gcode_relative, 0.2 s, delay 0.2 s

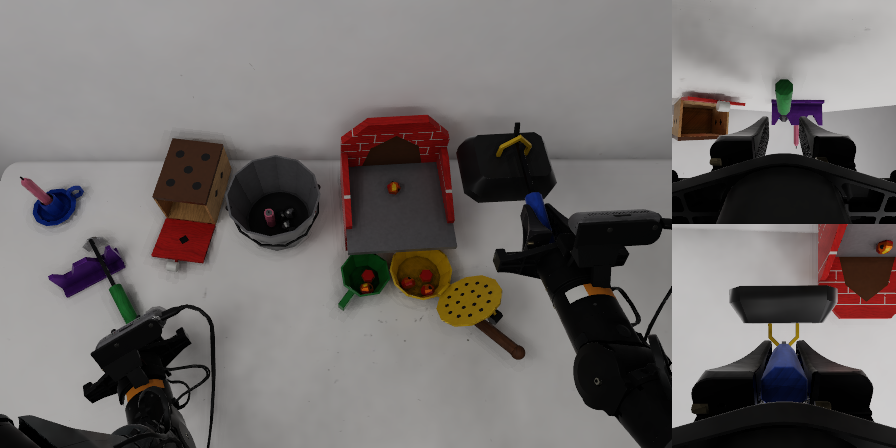R 422 -252 225, 93 5 -37, -5 100 0, 19. L 322 300 56, 75 47 -47, -54 84 -1, 31. Camera 143 -3 776, 44 0 -90, 0 -100 0

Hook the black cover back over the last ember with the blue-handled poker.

T1 G91 G1 X-1.4 Y25.2 Z4.6 A0.0 B0.0 C0.0 S0.0
T2 G91 G1 X-0.1 Y-0.4 Z0.8 A-0.2 B-0.3 C0.3 S30.7
